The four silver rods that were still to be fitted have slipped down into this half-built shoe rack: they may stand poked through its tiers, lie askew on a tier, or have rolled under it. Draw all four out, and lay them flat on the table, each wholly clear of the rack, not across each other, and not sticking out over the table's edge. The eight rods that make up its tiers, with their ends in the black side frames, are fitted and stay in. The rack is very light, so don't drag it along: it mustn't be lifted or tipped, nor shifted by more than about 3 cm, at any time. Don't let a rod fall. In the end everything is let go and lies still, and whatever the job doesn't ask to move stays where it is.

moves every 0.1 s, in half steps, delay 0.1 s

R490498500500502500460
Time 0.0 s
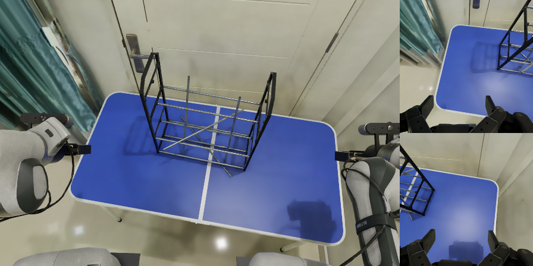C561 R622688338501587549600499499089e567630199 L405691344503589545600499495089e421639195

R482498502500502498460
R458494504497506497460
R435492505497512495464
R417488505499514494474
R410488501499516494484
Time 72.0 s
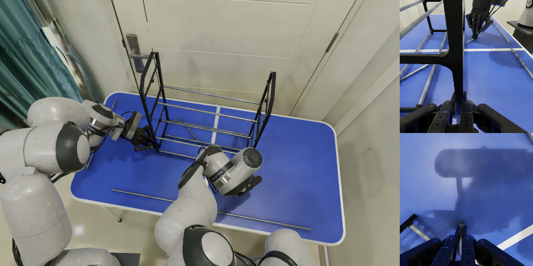C561 R537780352488598517419501441008e499650253 L460768382580557479476498403013e411639317

R502496481
R507498470498500500493
R514498456498496500493
R520500444498492500493
R534498436500480500493
R546498434500470500493
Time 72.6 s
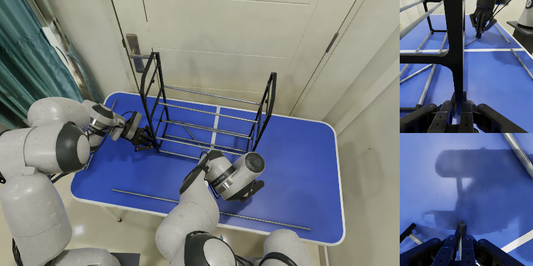C561 R539780346489598515420500441008e500648250 L460768382580556479476498403013e411639317

R560496441500460502493
R566496449501452504493
R562494457501450506493
R556492460501448504493
R532492472501452504493
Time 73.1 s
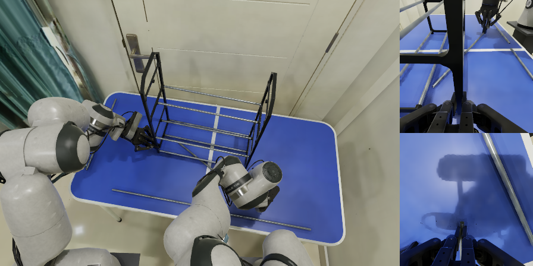C561 R551779334487599511437500423008e502645248 L460768382580556479476498403013e411639317

R512492483501454504493
R481490498500456502493
R459488510500458502493
R435484520502460500493e509490475 L498502500500500502540
R418480528502464500493 L498502500500500502540e489500498
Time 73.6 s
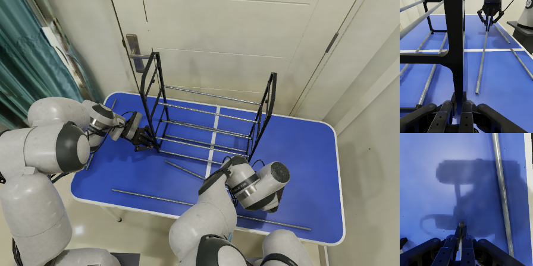C561 R552778329485599505459499409008e503644247 L460768382580556479476498403013e411639317

R410484530504468499493 L498500500500500502539e489500498
R412488529504472499493 L500494500500500500530
R426494526504480501493 L499488502500500500521
R438500525504484501493 L499486502500500500513
R447514521503488503493 L491480506
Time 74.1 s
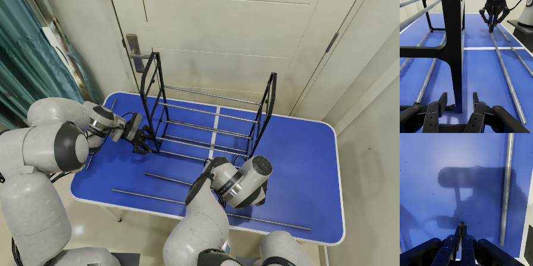C561 R537776331484599503476499403008e505643241 L460770382580557479476498403051e410640317

R449526520503490505493 L485476506
R455528519503492505493 L467462510
R460526524506494507493 L456452513
R472518527506496507493 L459448508
R482512529507498504493 L460444505
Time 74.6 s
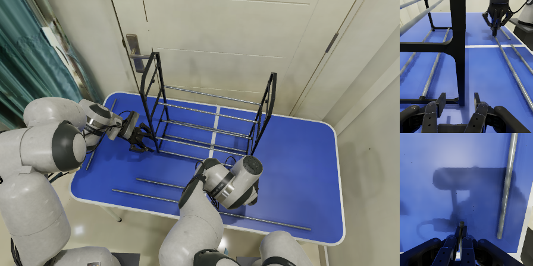C561 R530779330482598501481497402008e504644241 L456769384579558480476499403053e408640317

R489508529507498504493 L465444500
R488508528507498504493 L471444499
R490508525507498504493 L474446496
R490508525507498504493 L480450494
R490508525507498504493 L484454494
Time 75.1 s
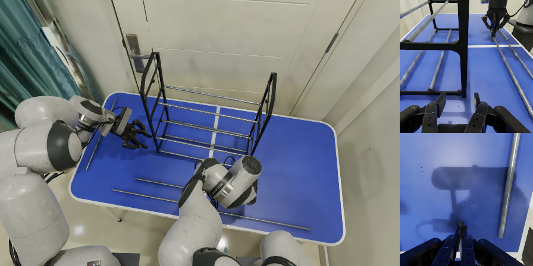C561 R529779331482598501481497402008e504644241 L450765386580557480477499403053e406640316

R490508525507498503493 L484456494
R490508525507498503493 L484456494
R490508525507498503493 L482454494
R491508525507498503493 L486456491
R491506525507498503493 L491460490
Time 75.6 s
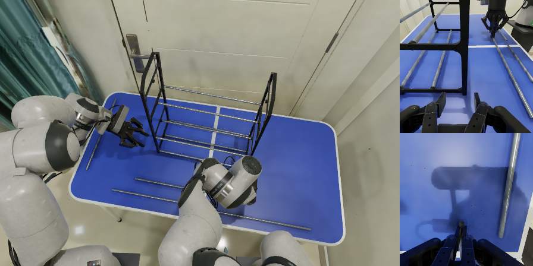C561 R529779331482598501481497402008e504644241 L447763387580557480477499403053e405639316

R491506525507498503493 L495462489
R491506525507498503493 L497464488
R491506525507498503493 L497464488
R491506525507498503493 L497464488
R493506522505498503493 L497464488
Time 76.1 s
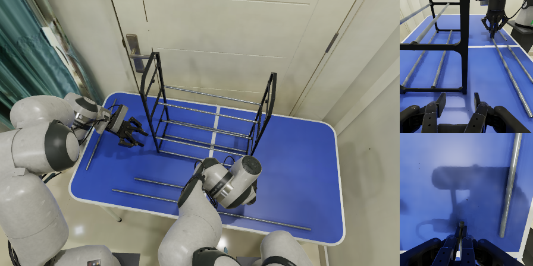C561 R528780332481598502482498402008e504644242 L446762387580557480476499403053e405639315

R495506515 L498470490
R498504511 L498480492
R499502506 L500492492
L502500491
L504504489
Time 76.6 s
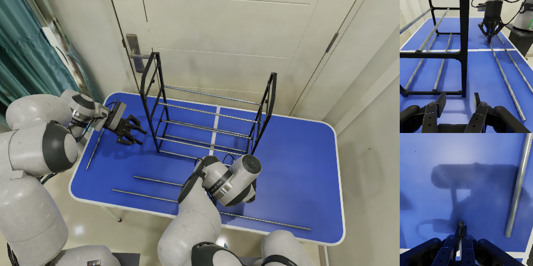C561 R528780334480598503482499402008e503644244 L446758387580557479476498403053e405637314

L504504489
L504504489
L504504489
L504504489
L502504491
L503502495
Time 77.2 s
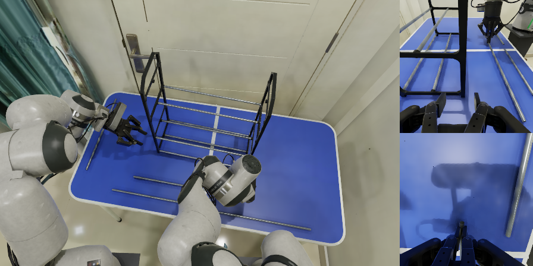C561 R527780334480598503482499402008e503644244 L446758386580557479476498403053e405637314

hold
hold
hold
R502500500500500500533
R502500500500500500533
